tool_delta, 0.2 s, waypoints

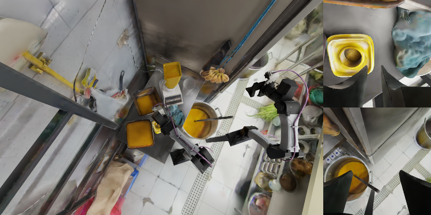R 575 849 367, -25 55 80, 95 -1 31, 87. L 15 1059 183, -10 87 49, 88 -15 45, 24. Camera 1156, -1 96 26, 100 1 0

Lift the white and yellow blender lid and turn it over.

L496499506498500501499
